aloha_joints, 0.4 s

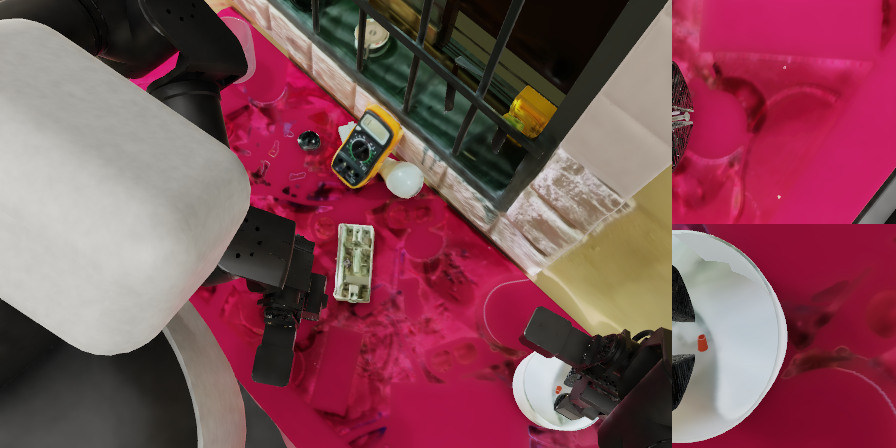R joints -88 -60 123 -96 -7 19 49, 413 -363 39, 0 0 -100, 97 26 0, 22. L joints -68 18 -122 -124 -16 64 -59, 209 0 13, 0 0 -100, -59 81 0, 5. Camera 119 -177 939, 24 25 -94, 73 -69 0
[-1.189, 0.316, -2.123, -2.161, -0.284, 1.111, -1.025, 0.06, -1.536, -1.048, 2.146, -1.672, -0.131, 0.328, 0.861, 0.24]

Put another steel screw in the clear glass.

[-1.187, 0.321, -2.123, -2.163, -0.279, 1.107, -1.020, 0.00, -1.534, -1.051, 2.144, -1.677, -0.128, 0.330, 0.862, 0.31]
